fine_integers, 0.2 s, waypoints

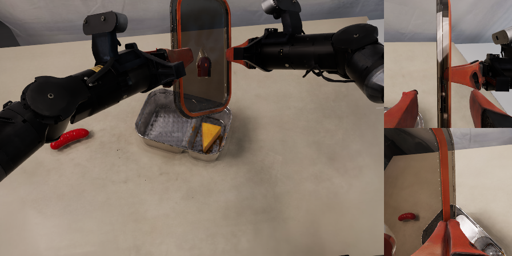R 410 -161 255, 55 66 -51, 41 -75 -52, 2. L 351 -39 325, 60 -73 -33, -53 -67 52, 49. Camera -14 -24 717, 50 -6 -86, -13 -99 0
40979,-16062,25545,-22475,-2478,-9271,236,35138,-3870,32501,20520,-3160,10919,4872

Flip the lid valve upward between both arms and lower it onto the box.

40966,-15462,26031,-22260,-2586,-9157,0,36050,-4593,32296,20457,-3073,11058,868
